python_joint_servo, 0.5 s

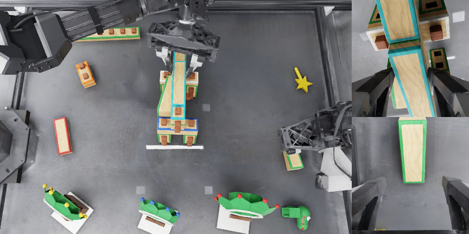R joints 1 -27 60 -2 57 -96, -4 -295 79, 0 0 -100, -13 99 0, 57. L joints 26 42 -40 -18 101 -51, 159 -11 132, -38 8 -92, -25 -97 2, 35. Camera -156 -1 806, 29 0 -96, 0 -100 0
right.servo_j([0.017, -0.469, 1.050, -0.027, 0.989, -1.667])
right.gripper.move(0.057)
left.servo_j([0.447, 0.737, -0.701, -0.314, 1.768, -0.892])
left.gripper.move(0.035)

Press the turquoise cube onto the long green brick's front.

right.servo_j([0.048, -0.407, 1.103, -0.045, 0.868, -1.624])
left.servo_j([0.446, 0.729, -0.692, -0.300, 1.771, -0.894])
left.gripper.move(0.050)
